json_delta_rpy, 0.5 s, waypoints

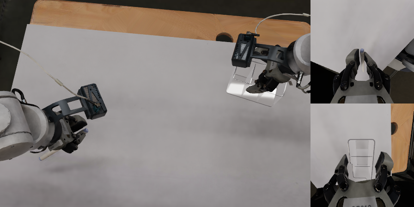R 529 -193 91, 10 40 -91, 97 -23 0, 84. L 344 201 102, 20 -33 -92, -85 -52 0, 12. Camera 168 13 921, 30 3 -95, 10 -100 0

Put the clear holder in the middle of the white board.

{"right": {"position": {"x": -0.9, "y": 3.1, "z": -2.0}, "rotation": {"roll": 0.4, "pitch": 0.0, "yaw": 0.0}, "grip": 0.20}, "left": {"position": {"x": 15.7, "y": -5.2, "z": 44.8}, "rotation": {"roll": -15.4, "pitch": -9.0, "yaw": -1.9}, "grip": 0.00}}
